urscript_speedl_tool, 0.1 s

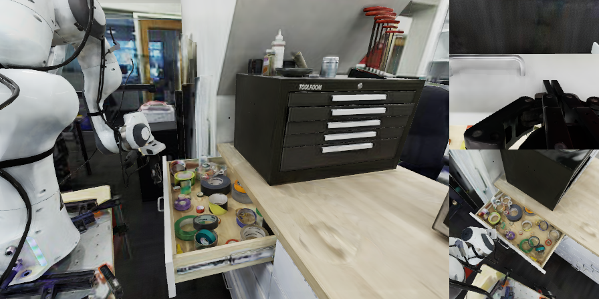R -287 516 883, 23 97 5, -25 1 97, 0. Camera 448, 1 36 93, 100 -2 0

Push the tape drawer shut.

speedl(in_tool([-0.222, -0.001, 0.089, 0.01, -0.33, -0.02]), a=5)
rq_move(254)
